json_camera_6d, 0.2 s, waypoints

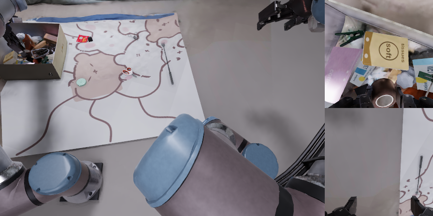R 350 -261 542, -8 4 100, -100 1 -8, 88. L -729 -297 883, 7 52 85, -52 -71 48, 41. Camera 741, 4 -51 -86
{"right": {"position": [0.350, -0.261, 0.542], "rotation": [0.018, 0.999, -0.039, -0.997, 0.015, -0.077], "gripper": 0.088}, "left": {"position": [-0.729, -0.297, 0.883], "rotation": [-0.849, 0.480, -0.220, -0.523, -0.707, 0.477], "gripper": 0.041}}

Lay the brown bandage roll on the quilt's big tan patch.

{"right": {"position": [0.350, -0.261, 0.541], "rotation": [0.018, 0.999, -0.039, -0.997, 0.015, -0.077], "gripper": 0.088}, "left": {"position": [-0.729, -0.299, 0.880], "rotation": [-0.852, 0.477, -0.218, -0.519, -0.709, 0.477], "gripper": 0.001}}
